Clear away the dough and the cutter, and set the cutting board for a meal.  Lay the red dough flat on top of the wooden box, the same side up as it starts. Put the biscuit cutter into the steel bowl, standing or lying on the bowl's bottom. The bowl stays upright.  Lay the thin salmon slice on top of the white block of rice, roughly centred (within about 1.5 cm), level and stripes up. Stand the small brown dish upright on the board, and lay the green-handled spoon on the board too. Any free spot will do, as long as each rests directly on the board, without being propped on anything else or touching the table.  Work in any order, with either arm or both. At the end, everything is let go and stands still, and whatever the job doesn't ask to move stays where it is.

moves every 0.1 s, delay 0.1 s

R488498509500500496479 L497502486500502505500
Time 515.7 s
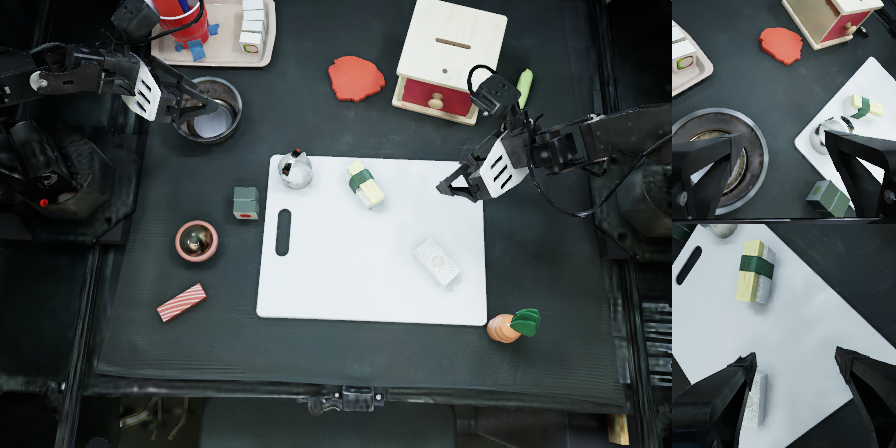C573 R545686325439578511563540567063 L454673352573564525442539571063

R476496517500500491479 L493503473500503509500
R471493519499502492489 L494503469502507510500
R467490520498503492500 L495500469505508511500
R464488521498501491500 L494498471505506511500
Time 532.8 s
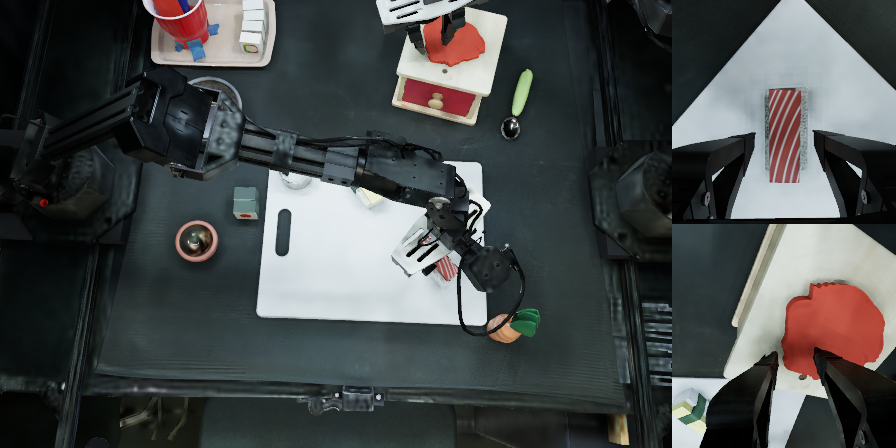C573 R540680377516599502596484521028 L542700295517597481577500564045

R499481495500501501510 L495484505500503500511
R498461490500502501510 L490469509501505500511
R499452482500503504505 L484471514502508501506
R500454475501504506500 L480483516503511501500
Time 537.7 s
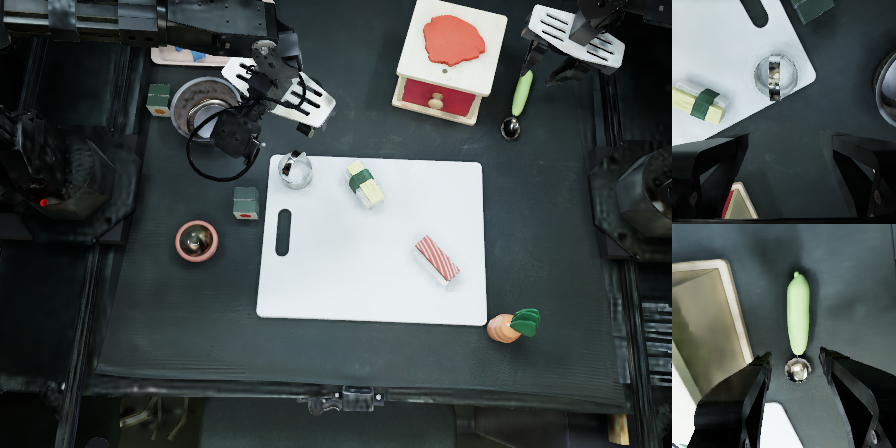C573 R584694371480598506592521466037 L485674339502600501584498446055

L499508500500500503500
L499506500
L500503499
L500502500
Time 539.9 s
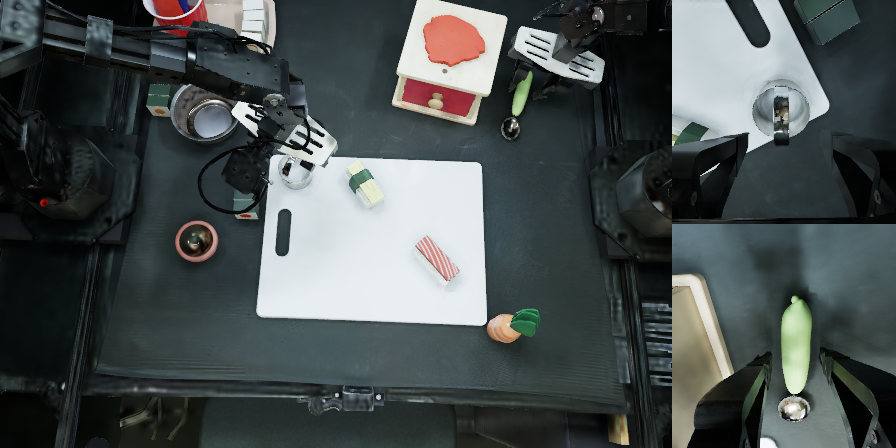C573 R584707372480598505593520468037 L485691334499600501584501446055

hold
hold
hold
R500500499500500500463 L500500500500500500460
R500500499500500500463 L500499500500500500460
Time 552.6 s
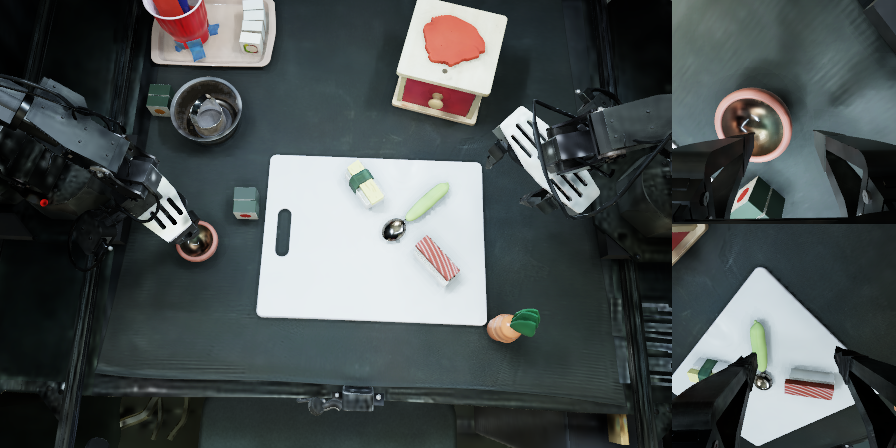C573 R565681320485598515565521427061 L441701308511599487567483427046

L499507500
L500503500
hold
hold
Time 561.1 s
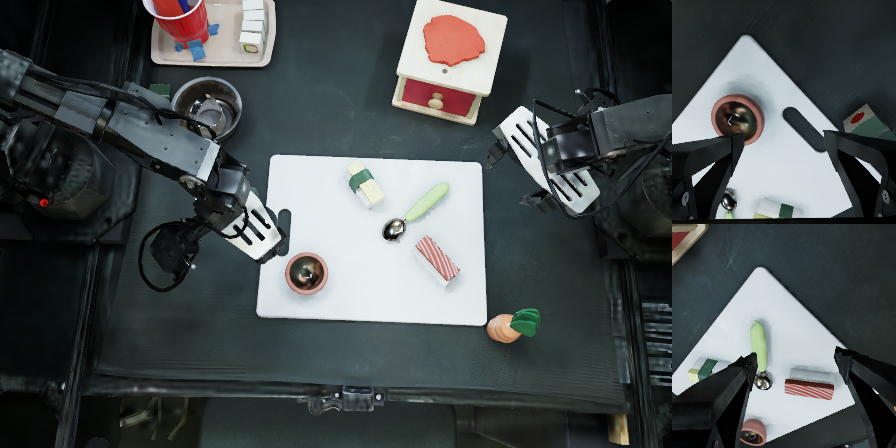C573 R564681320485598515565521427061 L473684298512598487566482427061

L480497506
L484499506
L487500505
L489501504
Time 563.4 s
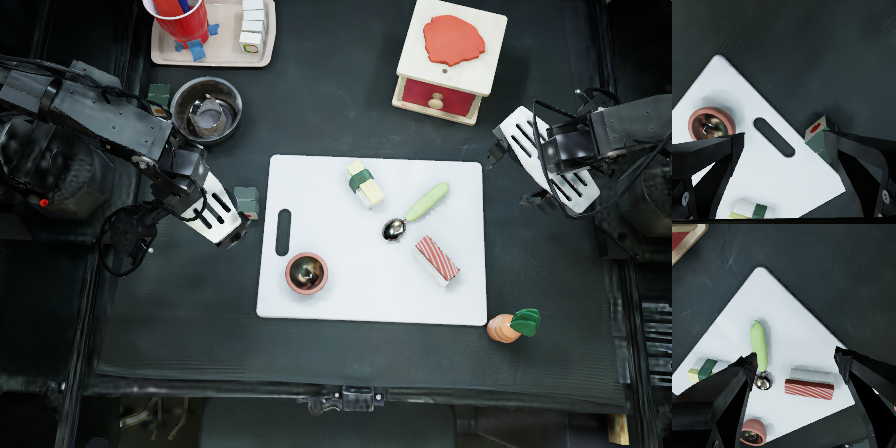C573 R564681320485598515565521427061 L462680302511599488566483427061

hold
hold
hold
hold
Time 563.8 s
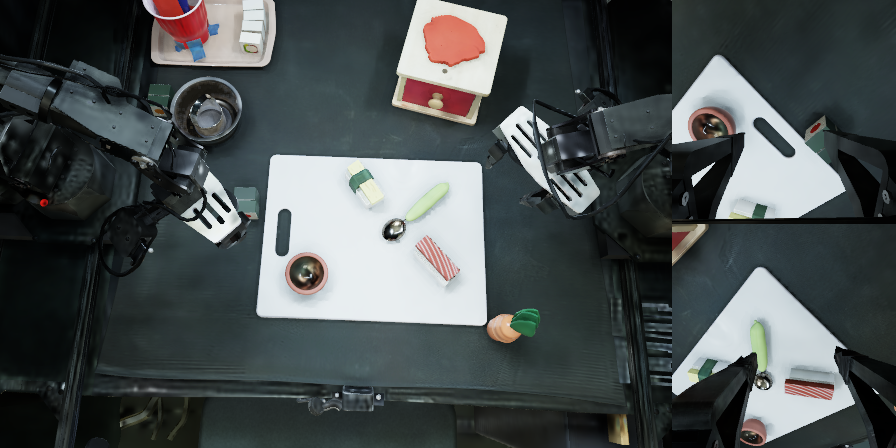C573 R564681320485598515565521427061 L462680302511599488566483427061

hold
hold
hold
hold
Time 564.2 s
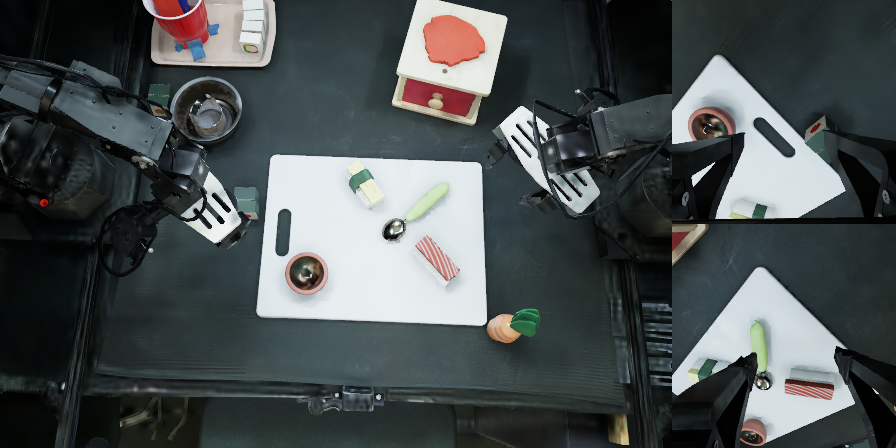C573 R564681320485598515565521427061 L462680302511599488566483427061

done
